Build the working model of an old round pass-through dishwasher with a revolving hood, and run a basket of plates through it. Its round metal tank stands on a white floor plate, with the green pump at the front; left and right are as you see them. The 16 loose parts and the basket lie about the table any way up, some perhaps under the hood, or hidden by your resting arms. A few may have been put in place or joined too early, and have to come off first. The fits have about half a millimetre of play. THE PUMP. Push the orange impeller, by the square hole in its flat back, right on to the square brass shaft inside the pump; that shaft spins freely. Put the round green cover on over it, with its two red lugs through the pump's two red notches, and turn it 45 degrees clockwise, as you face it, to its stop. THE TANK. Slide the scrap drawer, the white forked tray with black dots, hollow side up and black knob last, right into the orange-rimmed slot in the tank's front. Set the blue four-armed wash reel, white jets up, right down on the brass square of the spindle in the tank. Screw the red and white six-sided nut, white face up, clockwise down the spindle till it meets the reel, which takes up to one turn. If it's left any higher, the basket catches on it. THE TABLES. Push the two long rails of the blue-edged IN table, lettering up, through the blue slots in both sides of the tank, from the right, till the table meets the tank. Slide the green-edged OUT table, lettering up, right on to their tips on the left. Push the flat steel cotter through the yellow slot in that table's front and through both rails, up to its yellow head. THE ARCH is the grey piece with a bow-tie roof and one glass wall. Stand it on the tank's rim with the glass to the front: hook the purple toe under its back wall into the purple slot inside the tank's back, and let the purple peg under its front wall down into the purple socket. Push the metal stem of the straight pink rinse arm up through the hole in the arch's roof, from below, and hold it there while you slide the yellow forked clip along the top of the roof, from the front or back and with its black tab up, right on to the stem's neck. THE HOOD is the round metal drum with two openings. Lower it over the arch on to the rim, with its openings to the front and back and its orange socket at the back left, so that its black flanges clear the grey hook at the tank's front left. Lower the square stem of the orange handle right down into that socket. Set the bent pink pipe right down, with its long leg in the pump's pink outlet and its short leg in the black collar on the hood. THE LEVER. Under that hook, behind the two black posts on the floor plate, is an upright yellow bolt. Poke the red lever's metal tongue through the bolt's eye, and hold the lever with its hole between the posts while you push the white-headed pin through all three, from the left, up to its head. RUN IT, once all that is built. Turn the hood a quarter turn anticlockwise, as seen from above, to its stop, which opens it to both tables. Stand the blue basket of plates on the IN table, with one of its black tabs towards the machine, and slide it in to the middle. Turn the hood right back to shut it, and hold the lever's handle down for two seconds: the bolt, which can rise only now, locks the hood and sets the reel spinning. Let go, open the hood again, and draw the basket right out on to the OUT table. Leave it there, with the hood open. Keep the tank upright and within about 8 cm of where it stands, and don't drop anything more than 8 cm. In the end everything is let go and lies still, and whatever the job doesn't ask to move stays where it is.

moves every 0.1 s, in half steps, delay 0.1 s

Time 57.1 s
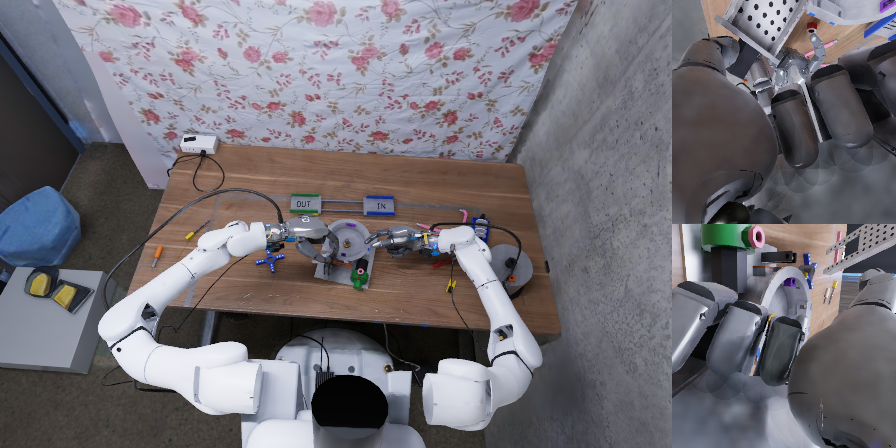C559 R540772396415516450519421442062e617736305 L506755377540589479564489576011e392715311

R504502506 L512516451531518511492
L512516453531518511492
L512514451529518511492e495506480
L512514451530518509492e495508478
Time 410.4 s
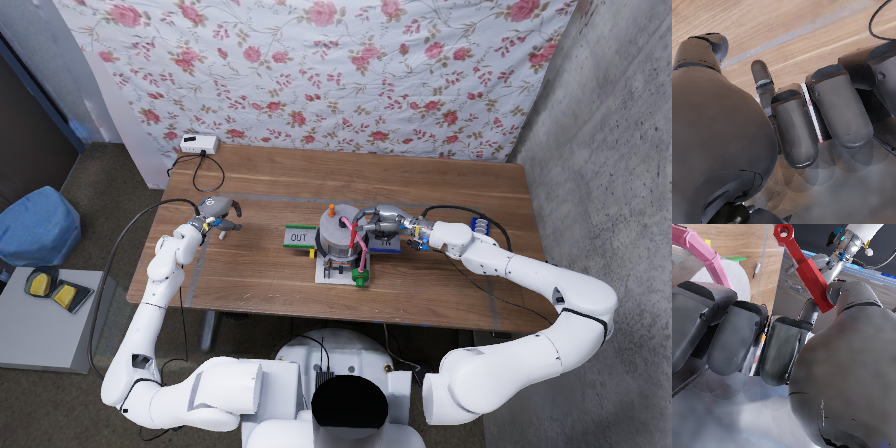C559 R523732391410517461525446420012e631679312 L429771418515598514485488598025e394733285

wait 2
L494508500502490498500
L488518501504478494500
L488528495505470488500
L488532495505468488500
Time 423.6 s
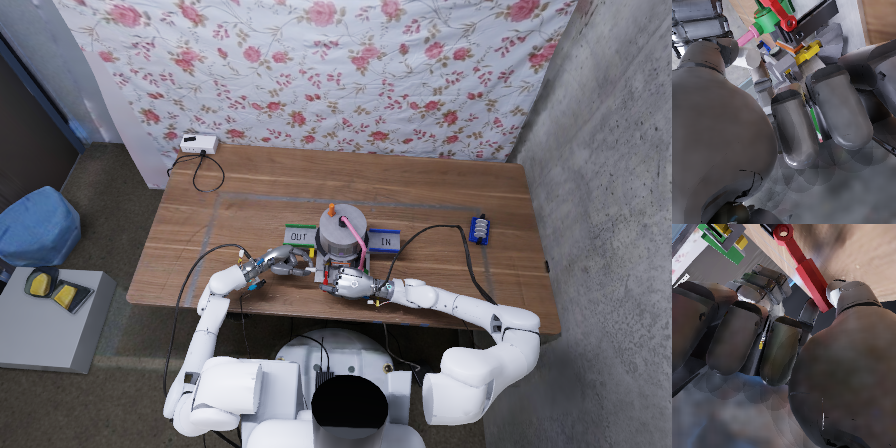C559 R502795368440569539568570481012e618727314 L489783379583537459530533590011e419757280

R500498492
R500502490
R500502490
R500502490
R500502490
R500502490
R500502492
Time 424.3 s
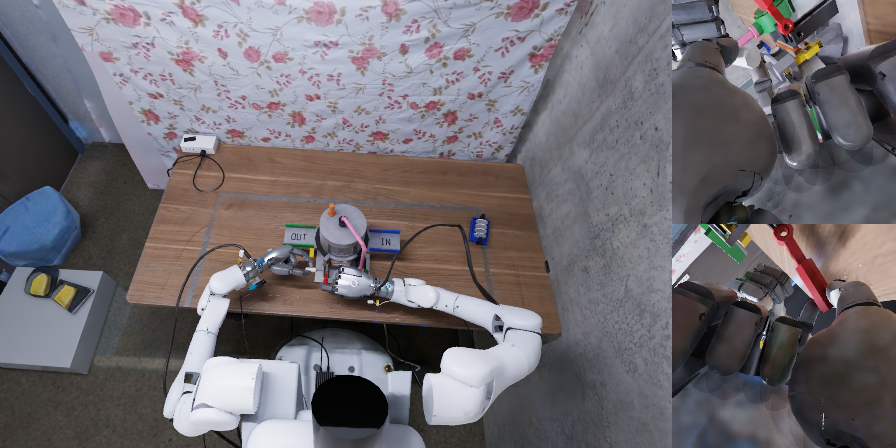C559 R502794368440569540569570481012e619727314 L489783379583537459530533590011e419757280

R500502492
R500502494
R500502496
R500502496
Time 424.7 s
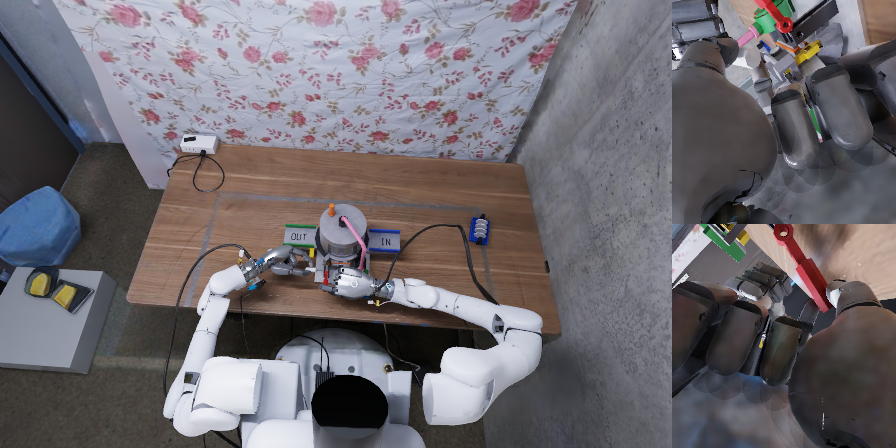C559 R502794368440569540569570481012e619727314 L489783379583537459530533590011e419757280

R500502496
R500502496
R498502496
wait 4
R498502504
R498504508
R499504512
R501502514
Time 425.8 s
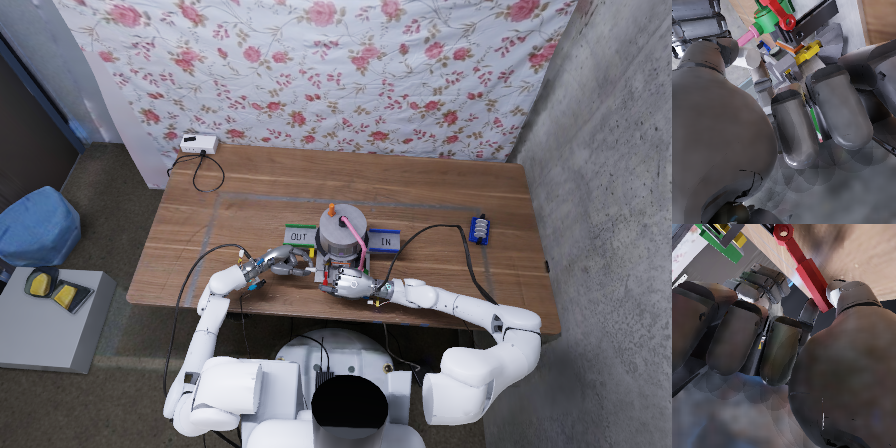C559 R501795368440570539569570481012e618727314 L489783379583537459530533590011e419757280

R501498512
R499496512
R498494510
R498494508
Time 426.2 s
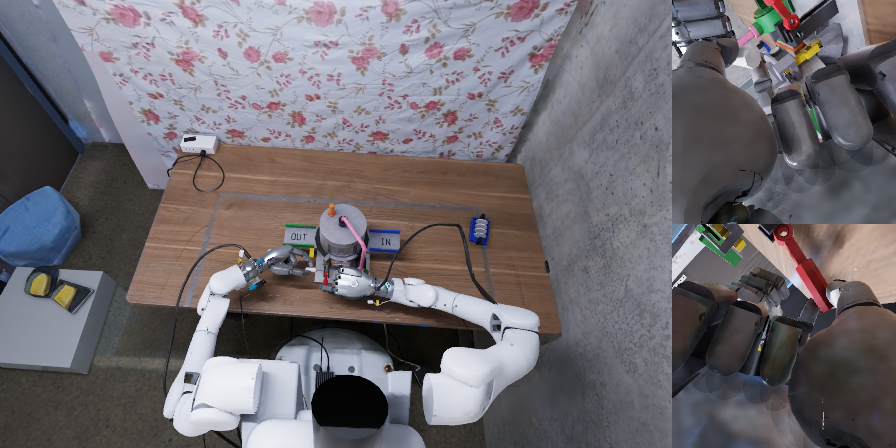C559 R502796368440570539569570481012e618727315 L489783379583537459530533590011e419757280

R498494508
R498496506
R498496506
R498494506
R498494506
R500496506
R500494506
R498494506
R498496506
R501496512
R501498518502500498491
R501498520
R501498524
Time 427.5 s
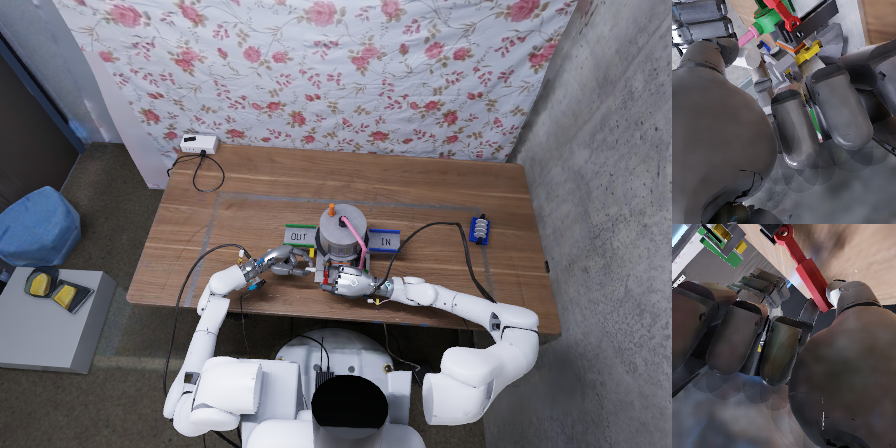C559 R501796369440570538570569482012e617727316 L489783379583537459530533590011e419757280

R503498520
R503498518
R505498518
R505498518
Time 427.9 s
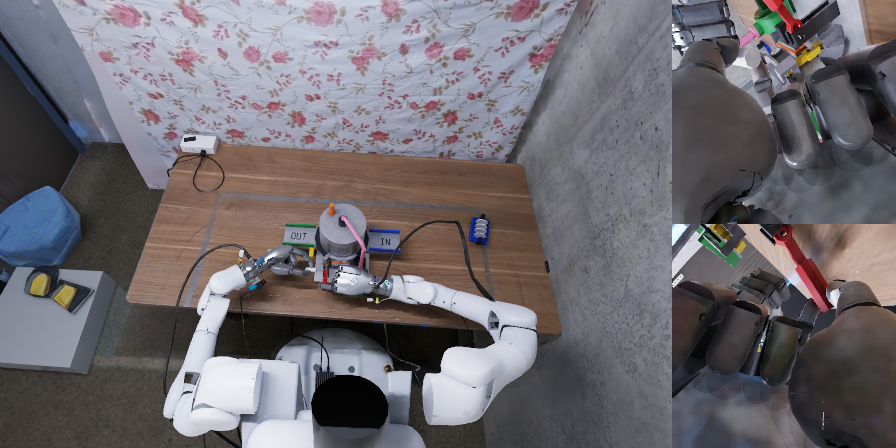C559 R501796370440570538570569482012e617728316 L489783379583537459530533590011e419757280

R505498518
R505496518
R505496518
R505498518
R505498516
R503498512
R503498512
R504498510
R504498510
R502498510
R502498510
R504498510
R502498510
R502498510
R504498510
R500496506498502500491
R498496504
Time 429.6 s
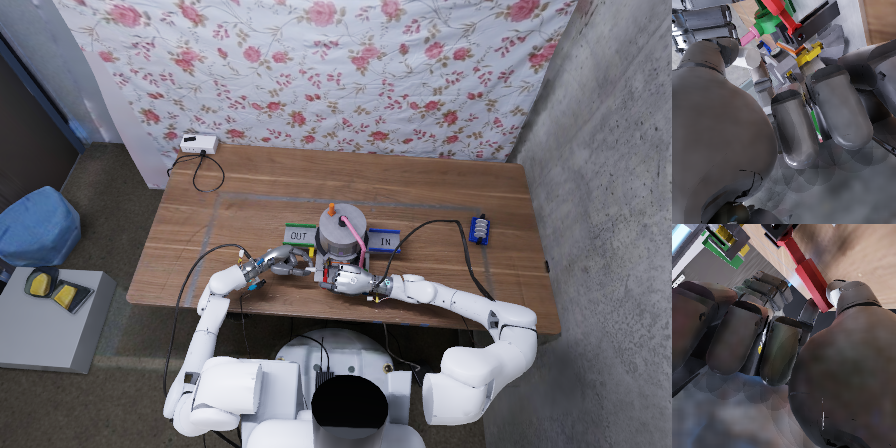C559 R501796371440570538570569482012e617728317 L489783379583537459530533590011e419757280

R500498504
R502498504
R502496504
R500496506
R500496506
R498498508
R500498508
R502500508
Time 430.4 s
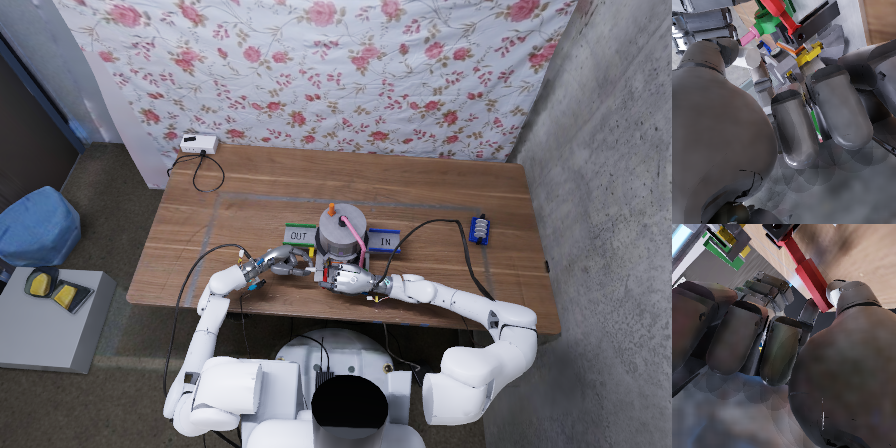C559 R501796371440571538570569481012e617727317 L489783379583537459530533590011e419757280

R502498508
R500498508e498508496
R500498508e498508496
R500498506
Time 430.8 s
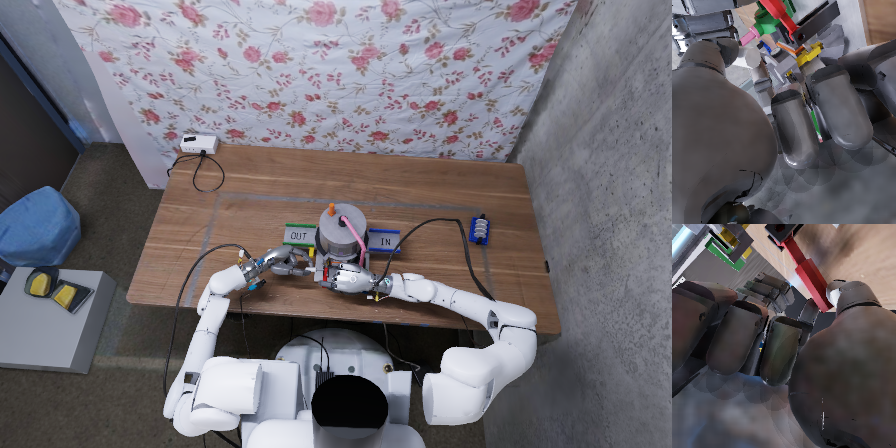C559 R501796372440571538570569481012e616728316 L489783379583537459530533590011e419757280

R500498506
R500500504
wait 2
R500500502500500502491
hold
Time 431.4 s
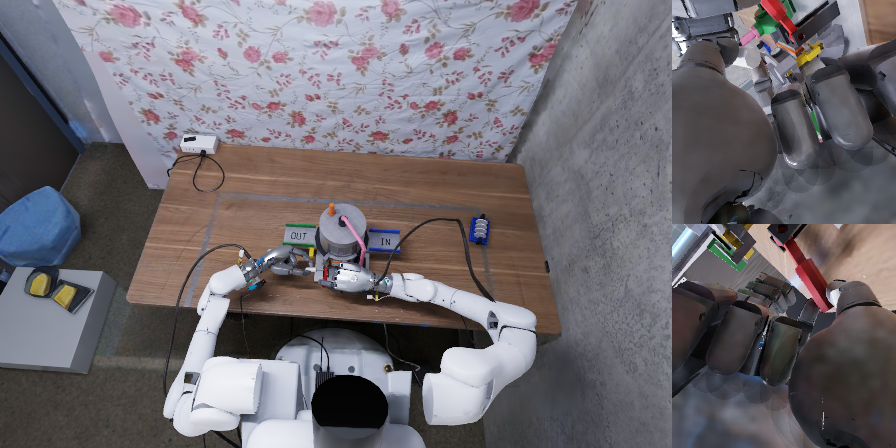C559 R501796372440571538570569481012e616728316 L489783379583537459530533590011e419757280

hold
hold
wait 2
L494508504512496505492
L490516508522492509492
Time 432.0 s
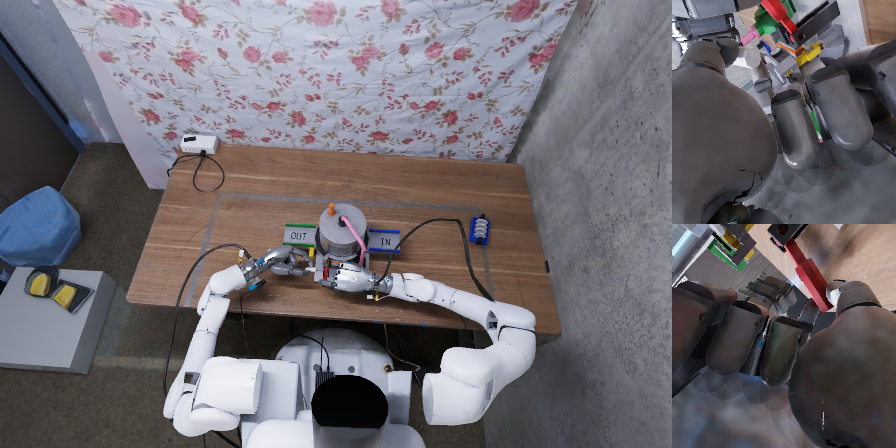C559 R501796372440570538569570481012e616729316 L488783380583539460529531590011e419757280

L486524509527488511492
L486530511531486513492
L484530511533486512492
L484528509531488513492
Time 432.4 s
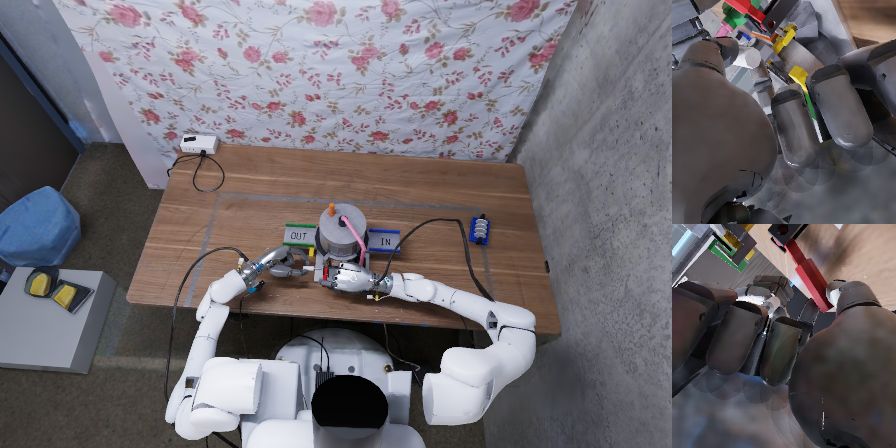C559 R501796372440570538569570481012e616729316 L486787383581554477519512597011e421758278

L484528511531488513492
L484528511533486510492
L484528511533486510492
L484530511531486513492
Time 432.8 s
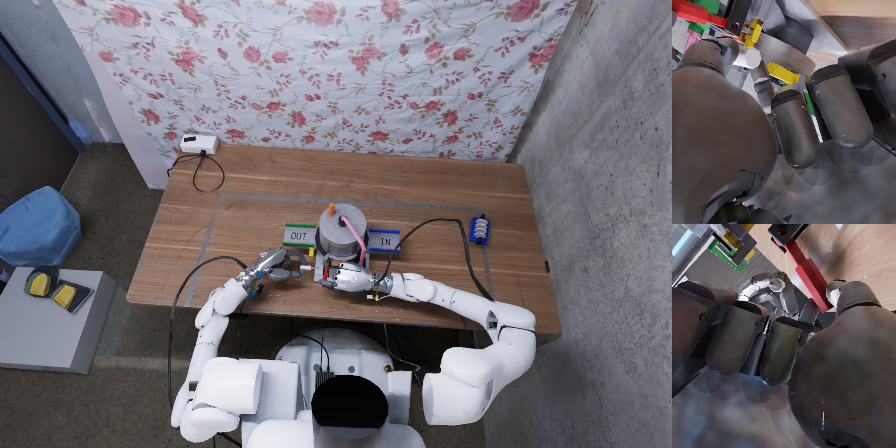C559 R501796372440570538569570481012e616729316 L483793385576564499510489599011e424759276

L485526513531486511492
L486520511526488509492
L490514508516492505492
L502504506508496502492
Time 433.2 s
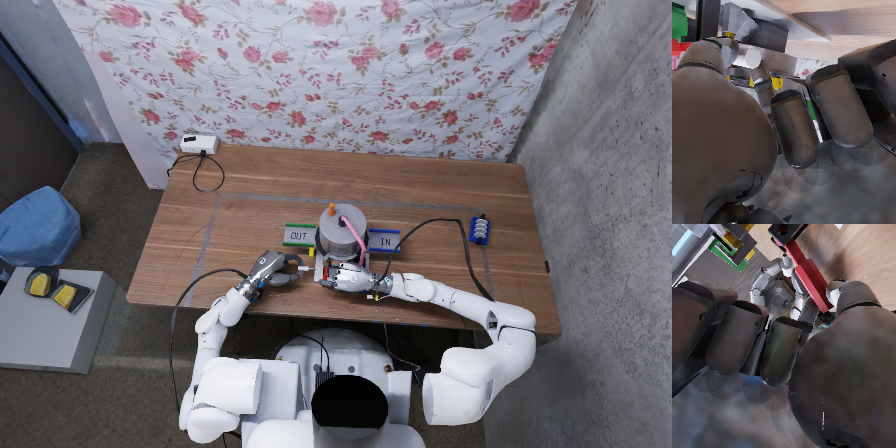C559 R501796372440570538569570481012e616729316 L481798387570569519504470595011e427761276

L510502504506496502492
L514500501
L514502499
L516504499502498502492
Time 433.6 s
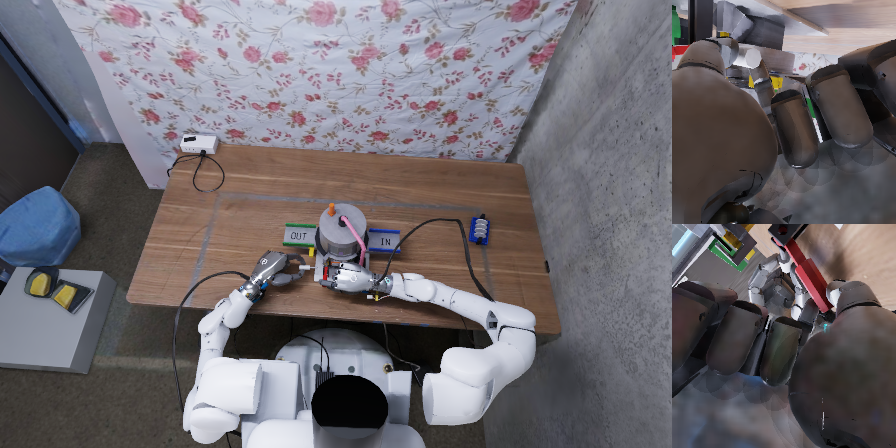C559 R501796372440570538569570481012e616729316 L482798388569569523502466594011e429762275

L516504497
L510502498
L502502498
hold
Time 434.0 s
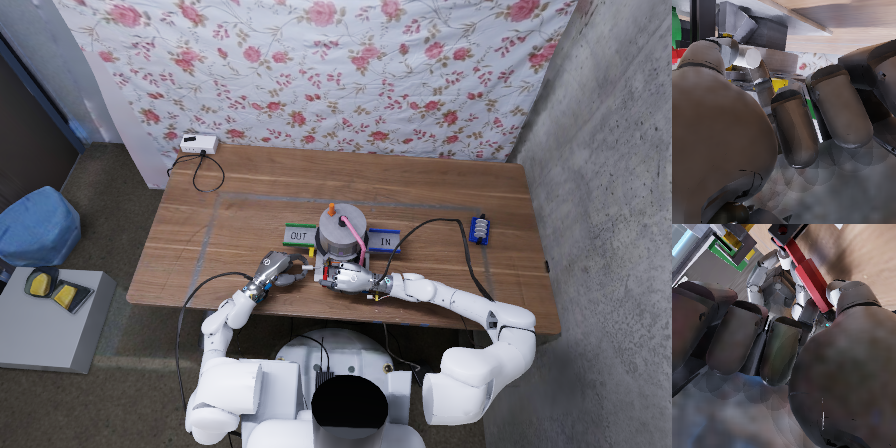C559 R501796372440570538569570481012e616729316 L485799388568569524502465594011e431762275

hold
L508502496502502498492
L514502495504506498492
L514502495
L508500502
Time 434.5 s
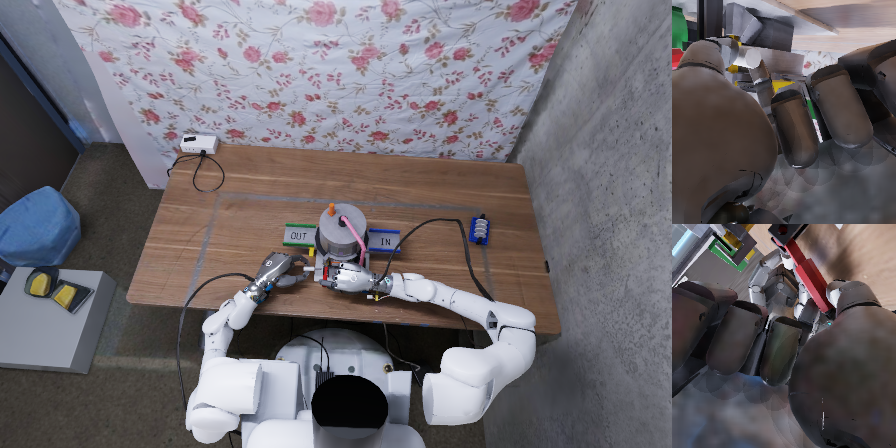C559 R501796372440570538569570481012e616729316 L486799387569568524503464593011e431762276

L508500500
L510500500
L510500500
L512502499
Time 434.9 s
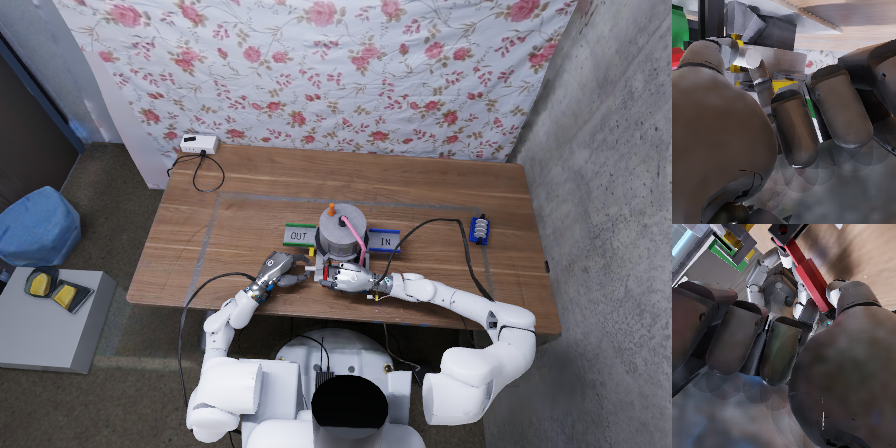C559 R501796372440570538569570481012e616729316 L487799388569568524504463593011e431762276

L514502497
L514502497
L512502495
L512502495
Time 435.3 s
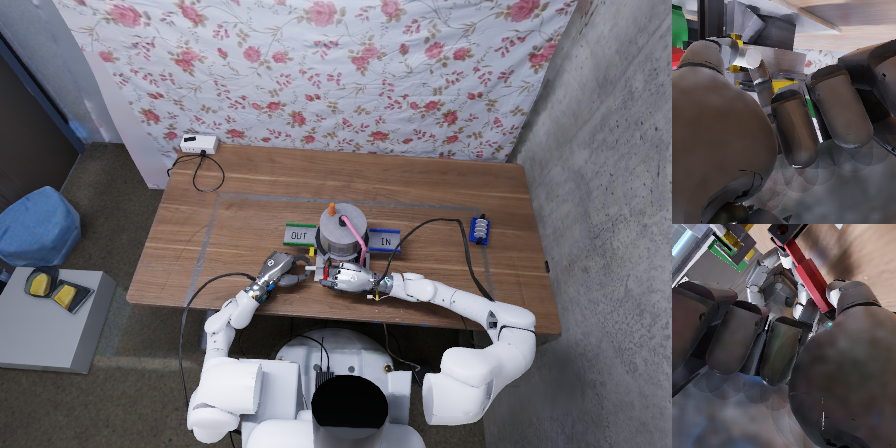C559 R501796373440570538569570481012e616729316 L487799388569568525503463593011e431762276

L512502495
L512502495
L512502495
L512502495
L512502495
L512502495
L512502495
L512502495
L512502495
L512502495
L506500498498508498492
L500500502498512498492
L496500504500510500492
L498502504
L502502502
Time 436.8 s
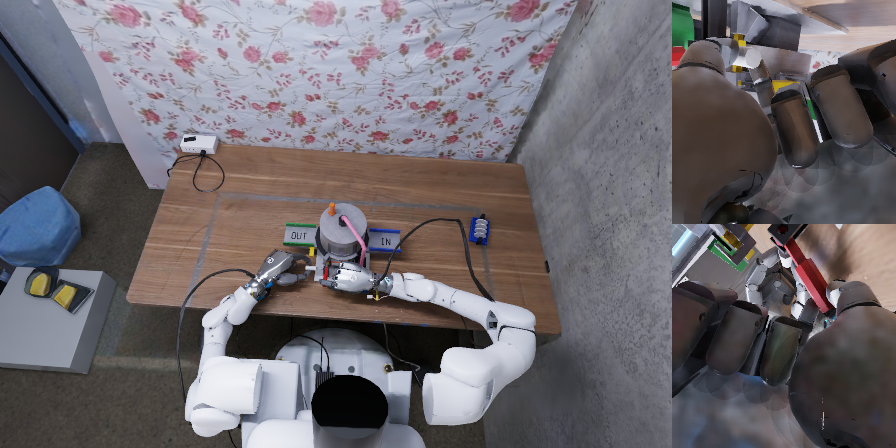C559 R501796373440570538569570481012e616729316 L487799388571567520508464593011e429762280

L502500500
L504500498
L504498498
L504500500
L504502500
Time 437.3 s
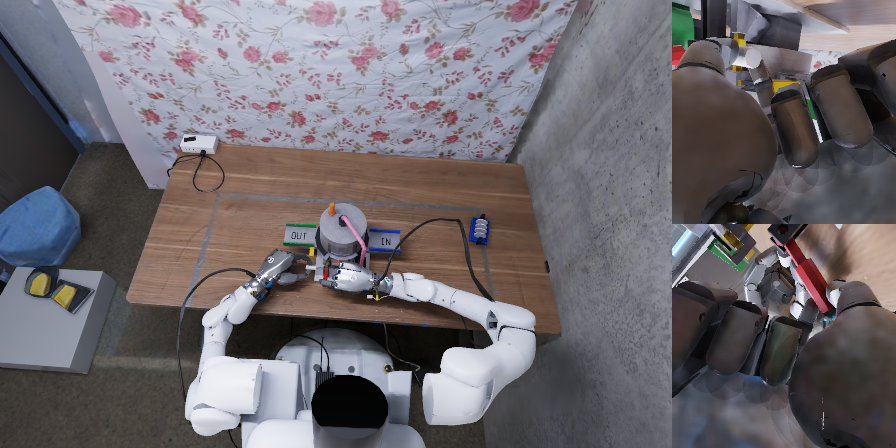C559 R501796373440570538569570481012e616729316 L488799388571567520508464593011e429762281

L504504500
L504502498
L506500498
L504500498
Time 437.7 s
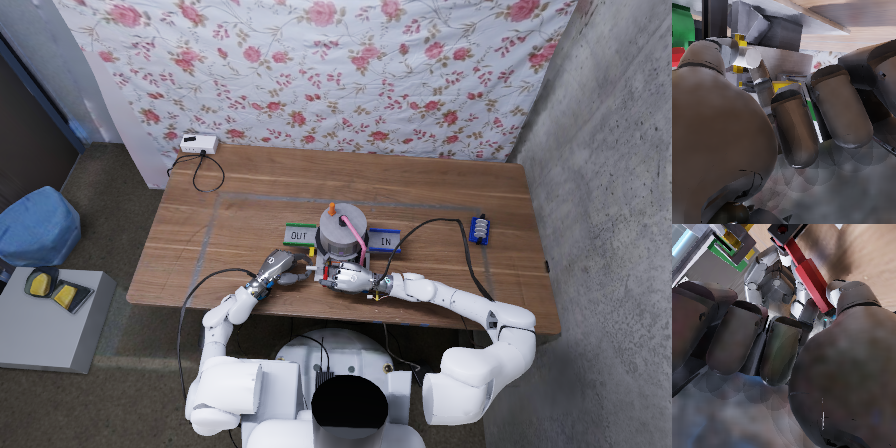C559 R501796373440570538569570481012e616729316 L488799388571567520508464593011e430762281

hold
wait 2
L508500500
L514500499500502500492
L512500497
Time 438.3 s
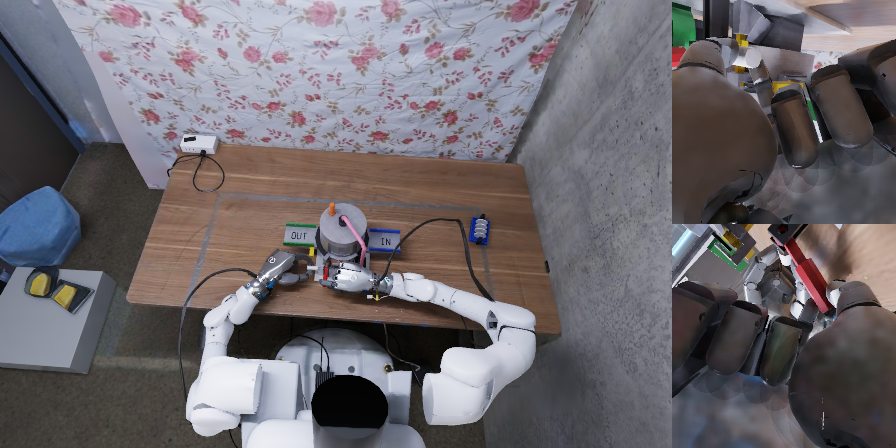C559 R501796373440570538569570481012e616729316 L489799388571567520509464593011e430762281

L510500500
L514500499
L516500497
L514500497
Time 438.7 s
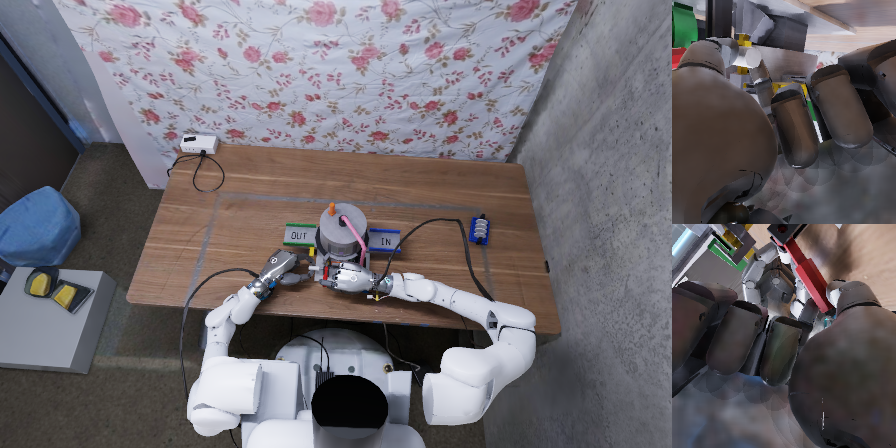C559 R501796373440570538569570481012e616729316 L490799388571567519509464593011e430762281

L514500497
L514500497
L510500498
L506500498
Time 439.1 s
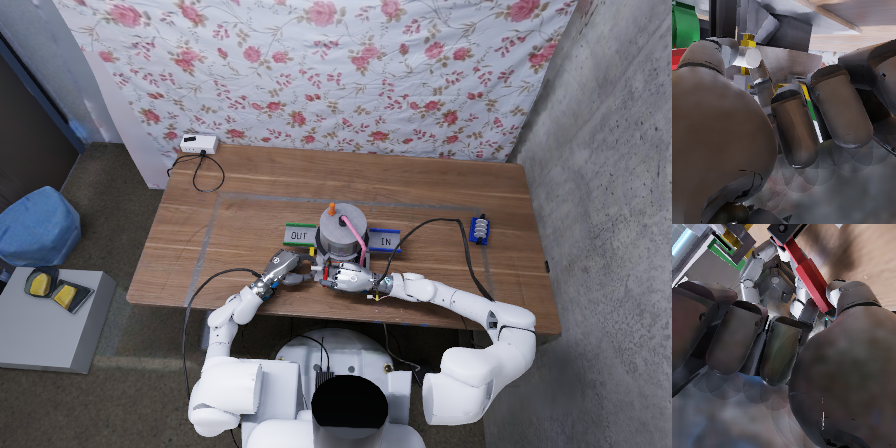C559 R501796373440570538569570481012e616729316 L492799388571567519509464593011e431762280

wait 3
L504500500
L506500500500498502492
L510500500500498504492
L510500498500498504492
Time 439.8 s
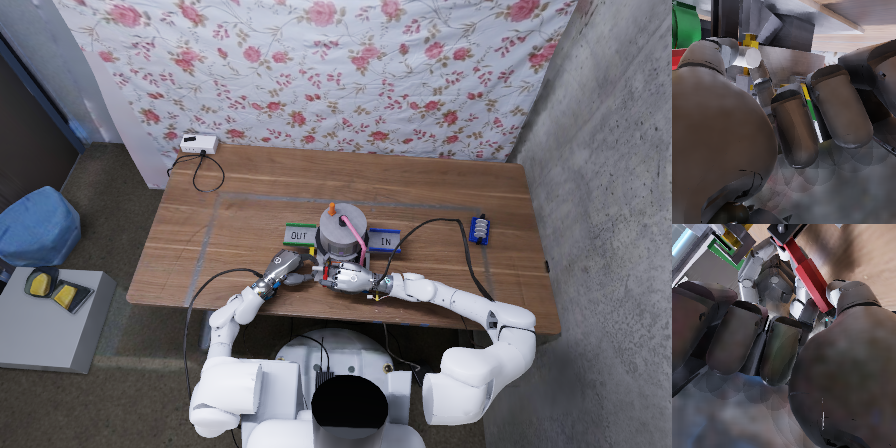C559 R501796373440570538569570481012e616729316 L493799388571568520509464593011e432763279

L506500500
L506502500
L506502500
L506502500
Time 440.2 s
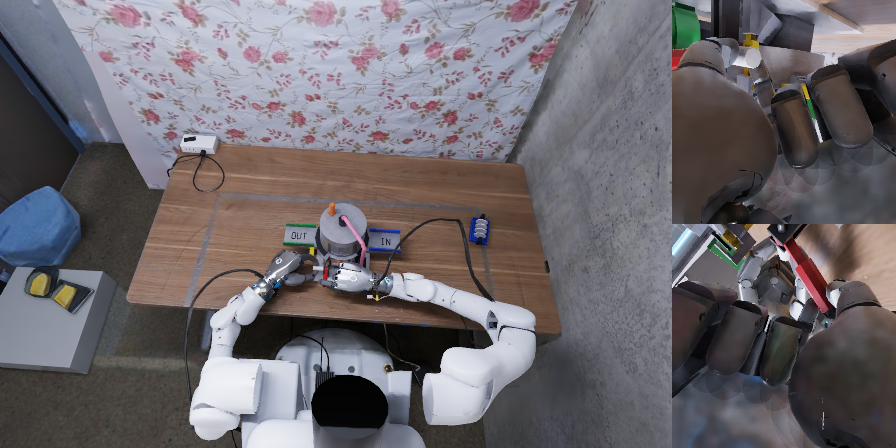C559 R501796373440570538569570481012e616729316 L494799388570569521508464593011e432763278

L506502500
L506502500
L504502500
L504502500
L506502500
L506502500
L506502500
L504502500
L504502500
R500500500498500500519 L506502500500500500519
R500500500498500500519 L506502500500500500519
R500500502500500500511 L504500500500500500511
R506502510 L498500502
R508502510
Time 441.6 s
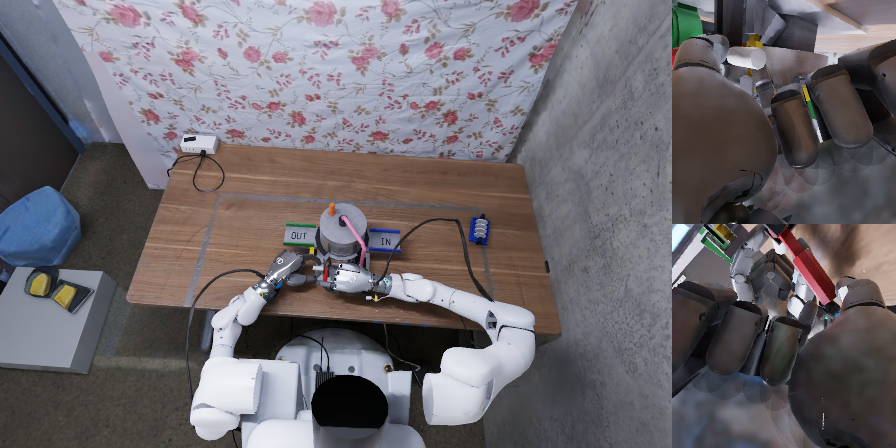C559 R500795371439570537569570481025e616729316 L495799388570569521509464593024e433763277

R508504510
R508504510
R524486501 L490482494
R538470492 L481462487
R552472498502512506500 L483442485
R558480503503520514500 L487434487
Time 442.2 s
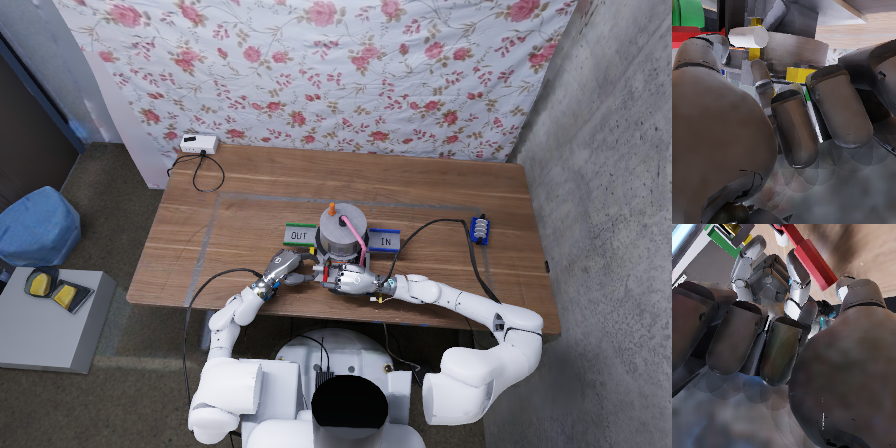C559 R504792369438569538568571480025e620726313 L493794386570569520508464593024e432762274

R548498500498516510500 L494448490
R550506502499520514500 L496450494
R560502507501530522500 L498442498
R574518502499534520500e511526437 L498458500
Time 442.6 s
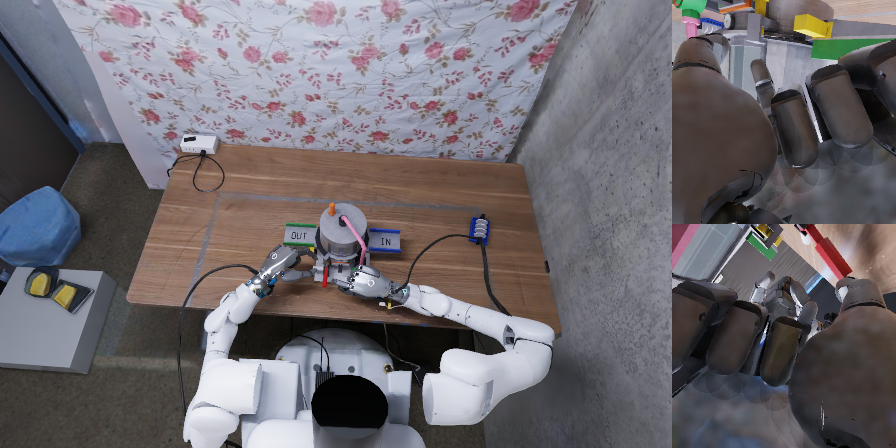C559 R513788369436561547554579472025e623727305 L492782385570569520508464593024e431762269

R572518503497532520500e502538426 L498486498
R575514510497534522500
R579512514497536522500
R591508520497540522500e438596335
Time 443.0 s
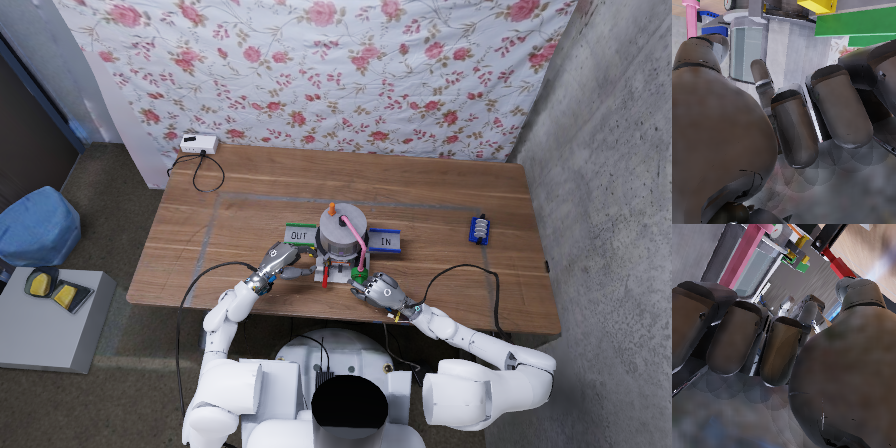C559 R523790369436551557535586462025e622736289 L492779385570569521508464593024e430761268

R615508529493548522500e422588334
R636514534489552523500e433560359
R646518533487554519500e453532392
R599518521490534506500
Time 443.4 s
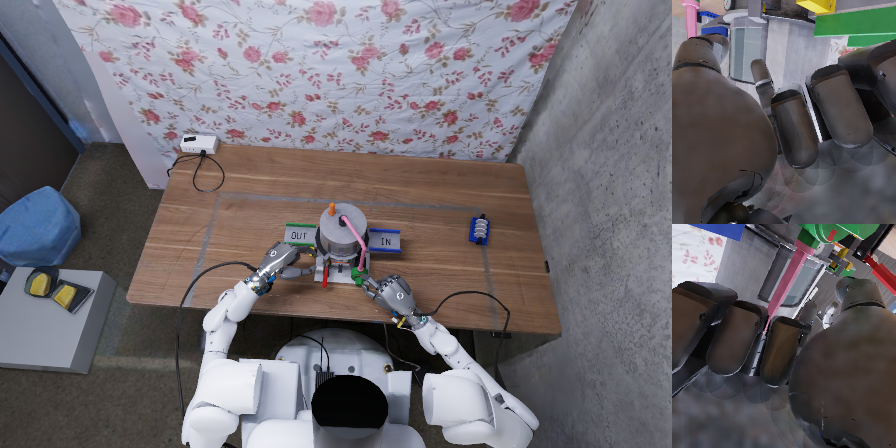C559 R537789372444544570510588453025e611750267 L492779385570569521508464593024e430761268

R563506519494524506500
R567502523491528512500
R553506516492520508500
R555504515494522508500e473512469
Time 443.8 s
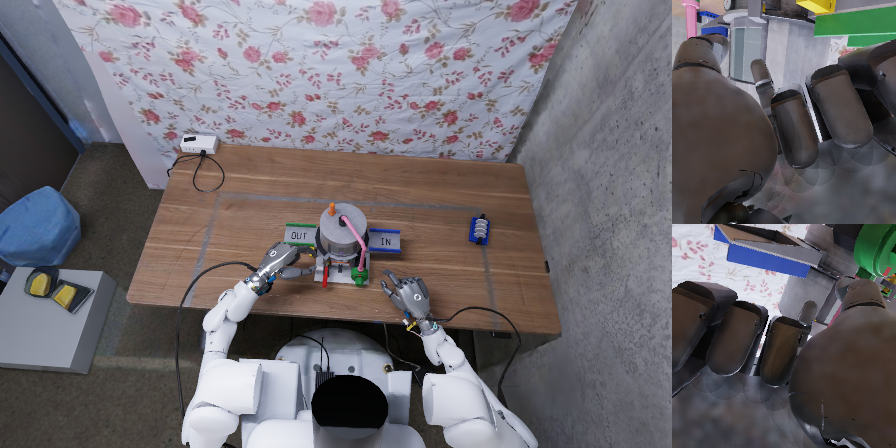C559 R550790376454544577493585447025e608751258 L492779385570569521508464593024e430761268

R569504523491530512500e462516462
R559508515492522508500
R559502517494522508500
R571502523491528512500
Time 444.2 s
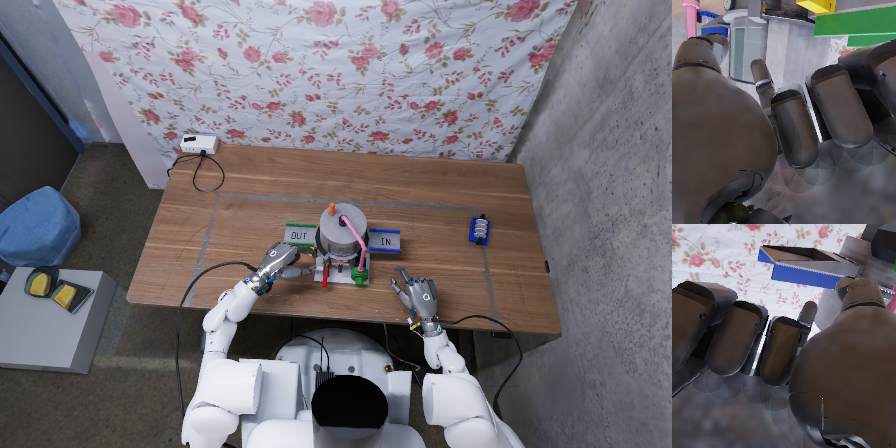C559 R559790379462544581479581446025e603753253 L492779385570569521508464593024e430761268

R553504514492522508500e469510475
R555502515492522508500e461512476
R571502521491528512500
R559500515494522508500
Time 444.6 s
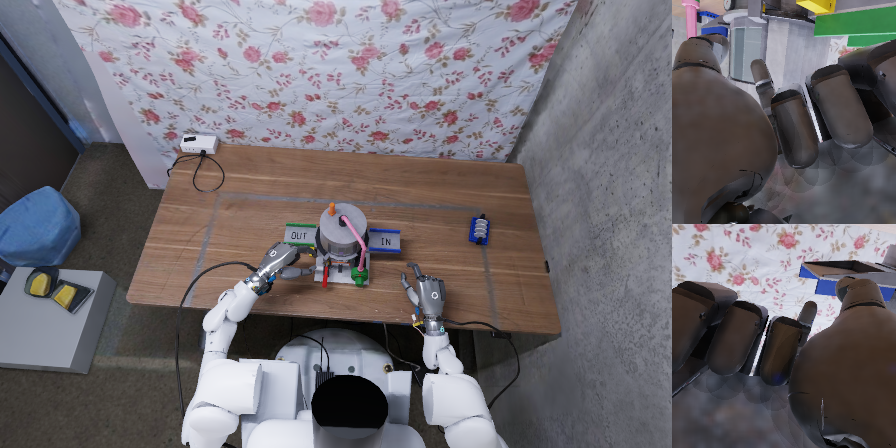C559 R568790383471546584463576446025e597755248 L492779385570569521508464593024e430761268

R555502515492522508500
R569504521491528512500
R555500513494522508500e465510490
R555500513492522508500e462510492
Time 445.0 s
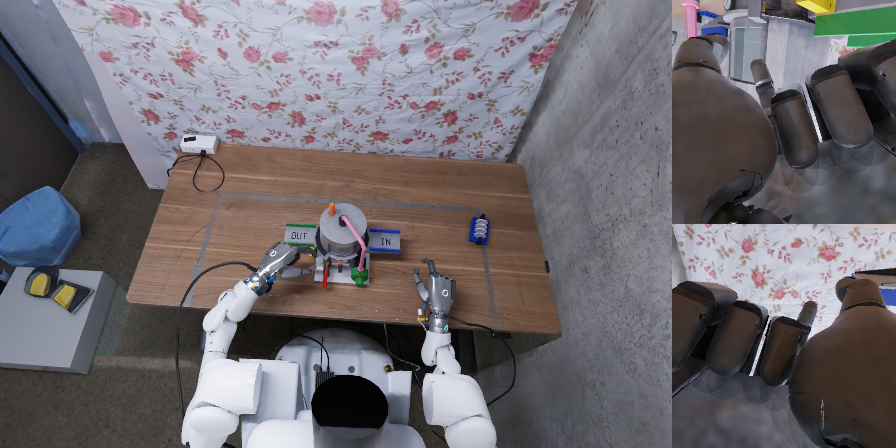C559 R580790387482548586447569450025e591757246 L492779385570569521508464593024e430761268

R569502519491528514500
R557500515492522510500
R555498517492522508500
R569498521491528512500
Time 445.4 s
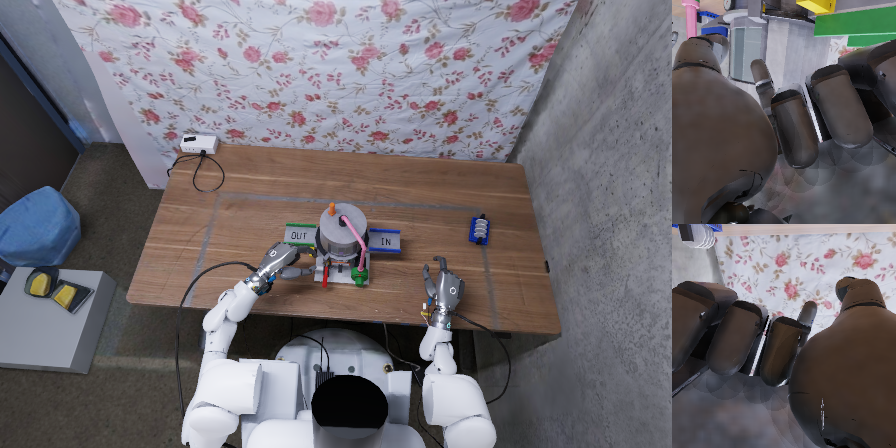C559 R590790390491551585434561456025e584759245 L492779385570569521508464593024e430761268

R553496518494520510500
R553494518494522510500
R569500521491528512500
R551496518494520508500
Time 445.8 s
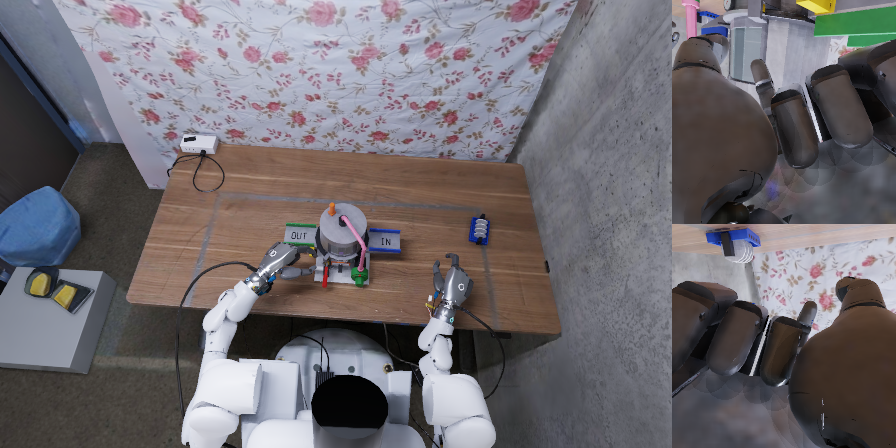C559 R602790393501556583421551466025e578761247 L492779385570569521508464593024e430761268

R555494517494522510500
R567500521491528514500
R553494518494522510500
R553492521494522510500
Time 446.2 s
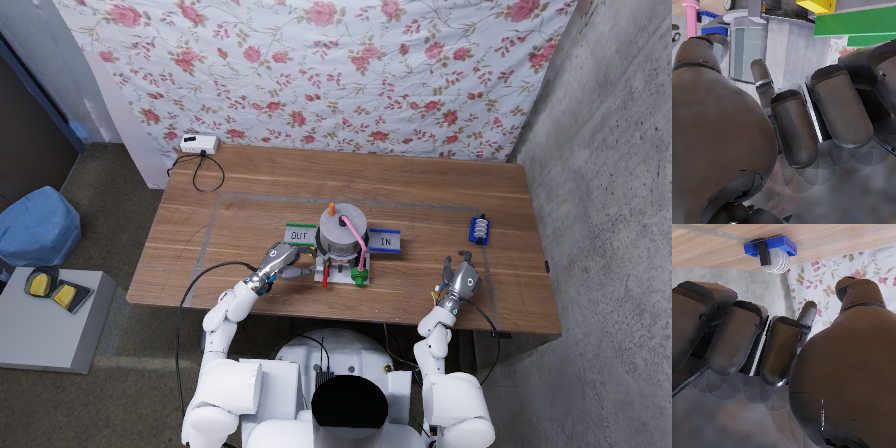C559 R612790397509561579412542478025e572763253 L492779385570569521508464593024e430761268

R567502523491530516500
R547492520496520510500
R537494522501520512500
R545510526497528520500
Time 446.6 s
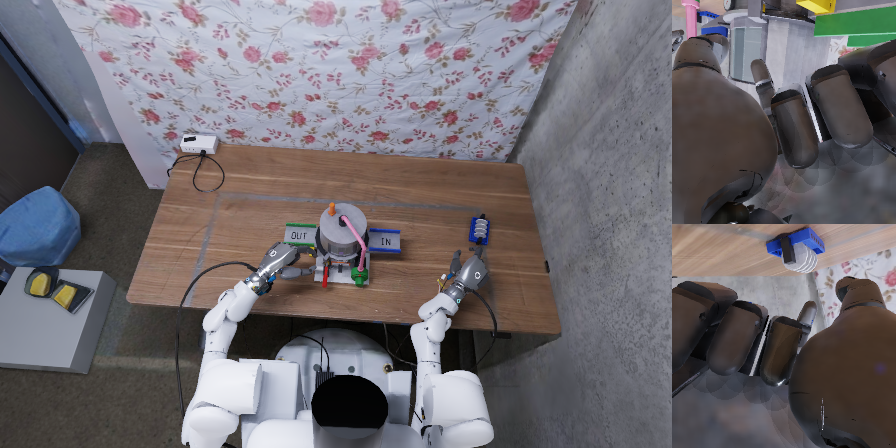C559 R621789401516565575406533491025e567765263 L492779385570569521508464593024e430761268

R544512536497532526500
R538508538501530524500
R523506525501518514500
R521506519499516512500e500496548
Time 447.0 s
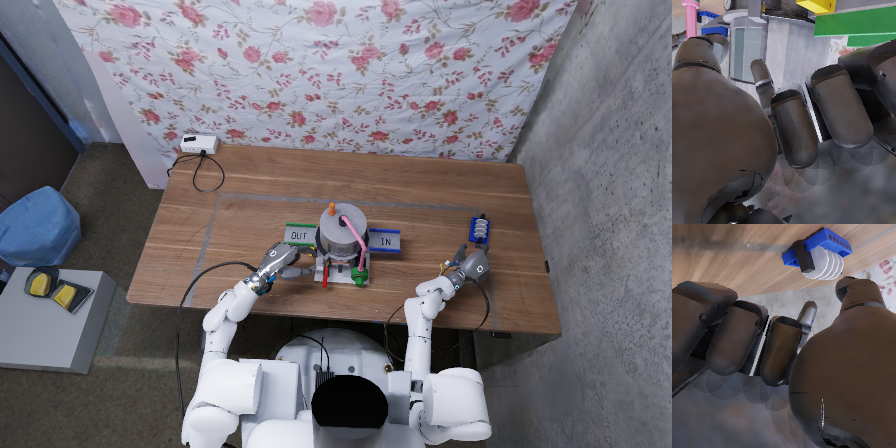C559 R628791407519568571402518509025e561766278 L492779385570569521508464593024e430761268

R525512515499518514500e502494552
R519506523501516512500
R517506517500512510500
R515508511500510510500
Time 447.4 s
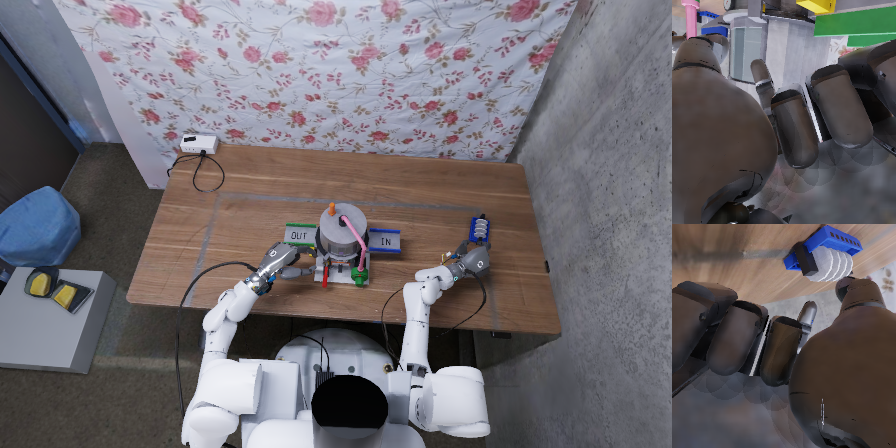C559 R631792411521569569402509520025e559764287 L492779385570569521508464593024e430761268

R516508507498510508500
R514510509498510508500e510494532
R515508511500512510500e514492533
R516504509498510506500
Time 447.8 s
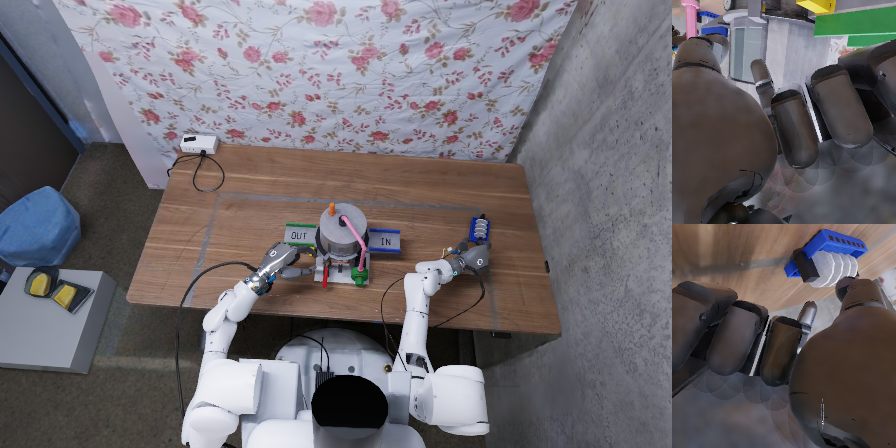C559 R632794413521570568404502527025e559763293 L492779385570569521508464593024e430761268

R512500505
R508504500
R506506496
R506506498
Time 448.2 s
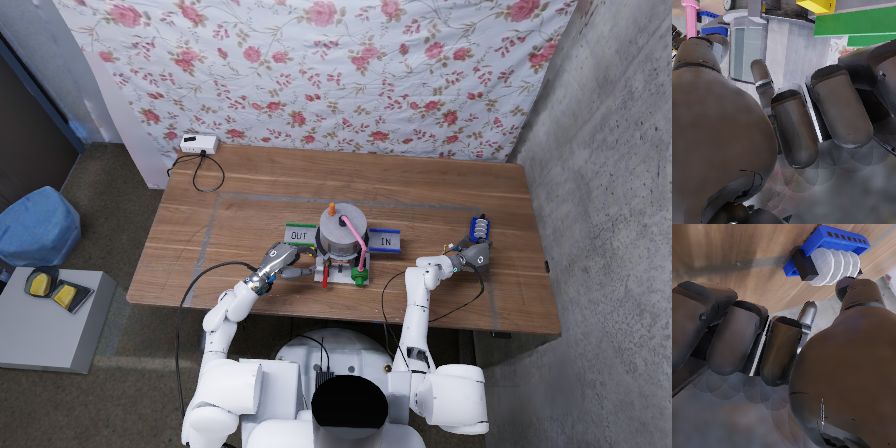C559 R633793414521570568405500530025e559762297 L492779385570569521508464593024e430761268

R506504498
R506504498
R506504498
R506504498
R506504498
R506504498
R504502498
hold
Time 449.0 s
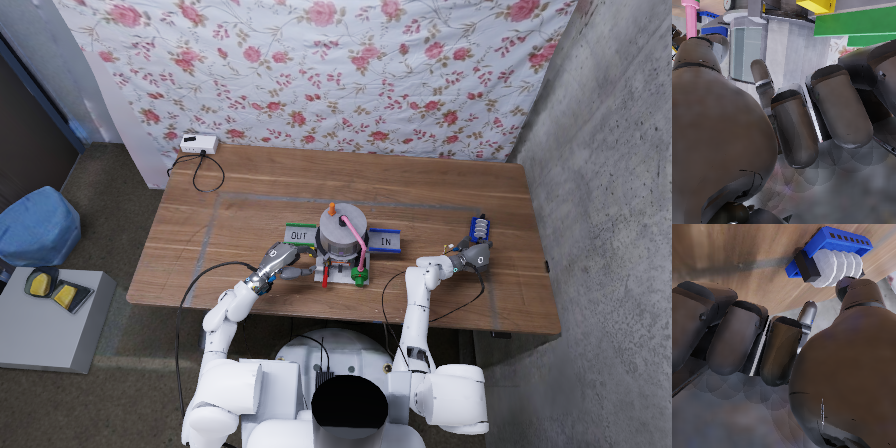C559 R634794414521571567405500530025e560762297 L492779385570569521508464593024e430761268

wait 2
R520518507
R541534514
R545540518
R539540520
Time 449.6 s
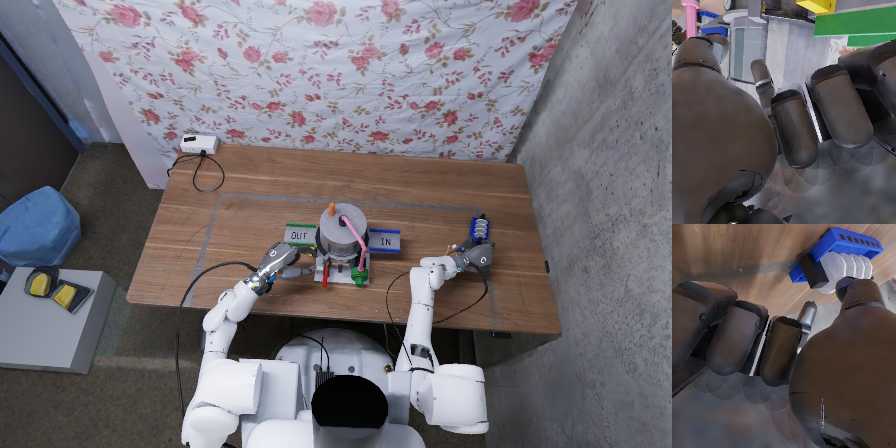C559 R638798416521571567405500530025e562762299 L492779385570569521508464593024e430761268

R523532523
R513526519
R505512514e515496511
R502504506e512500501
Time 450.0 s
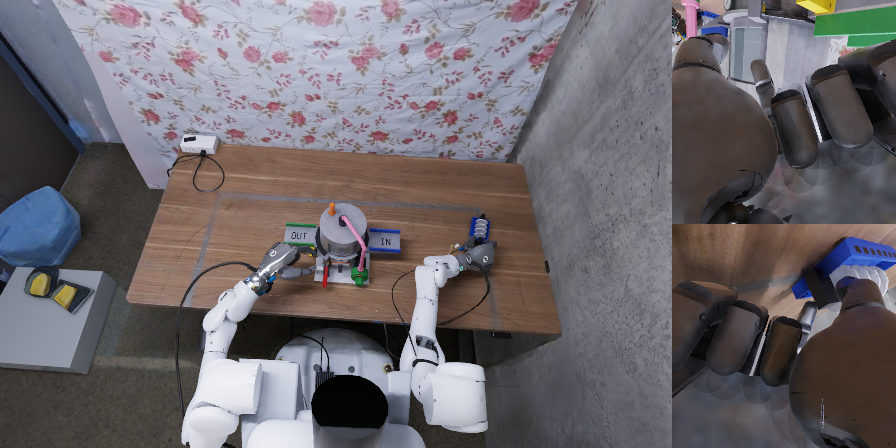C559 R643805420521571567405500530025e566760304 L492779385570569521508464593024e430761268

R500496502500498498473
R496500502500498500473
R498502498500500500493
R500502498500500500493
